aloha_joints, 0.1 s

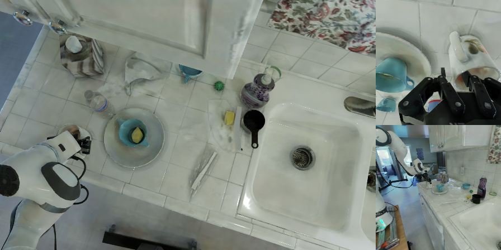R joints 1 10 19 -131 -40 161 57, 576 219 298, 44 -1 -90, 2 100 0, 39. Camera 489 -162 1191, 22 4 -97, 19 -98 0
[0.026, 0.170, 0.328, -2.294, -0.704, 2.817, 0.996, 0.44]

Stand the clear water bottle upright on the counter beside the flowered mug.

[-0.020, 0.091, 0.390, -2.309, -0.507, 2.777, 0.780, 0.44]
